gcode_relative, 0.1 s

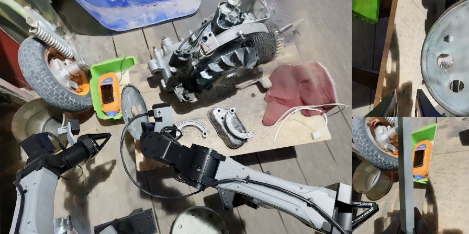R 294 54 191, 74 39 -55, 9 -87 -49, 8. L 314 201 108, 40 -73 -56, 9 -57 81, 20. Camera 144 1 750, 26 -7 -96, -28 -96 0

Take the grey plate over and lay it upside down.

T1 G91 G1 X0.5 Y-0.2 Z-1.1 A-1.8 B-0.4 C1.1 S0.0
T2 G91 G1 X-6.3 Y9.9 Z4.8 A2.5 B-0.6 C-0.4 S20.4
